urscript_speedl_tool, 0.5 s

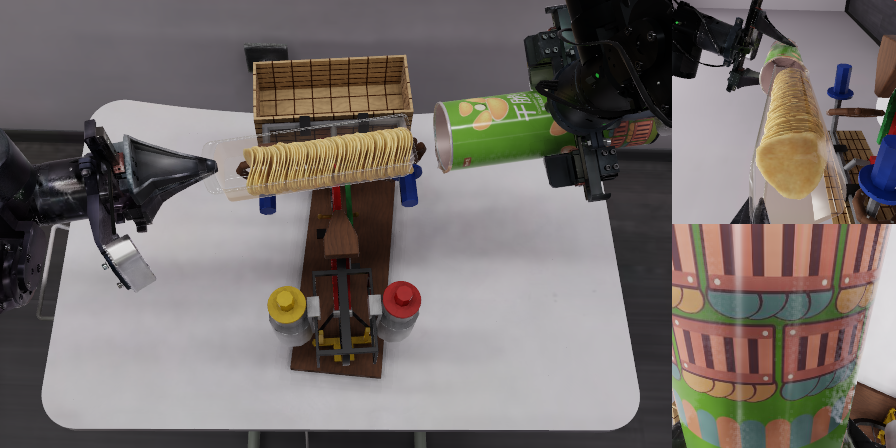R 203 591 383, -6 94 34, 15 35 -93, 68. L -124 587 329, 98 0 18, 0 100 -1, 2. Camera 866, 0 91 42, 100 0 0

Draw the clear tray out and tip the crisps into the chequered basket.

speedl(in_tool([0.003, -0.003, -0.005, 0.01, 0.00, 0.02]), a=5) # right
rq_move(176) # right
speedl(in_tool([-0.001, 0.000, -0.001, 0.00, 0.00, 0.00]), a=5) # left
rq_move(255) # left
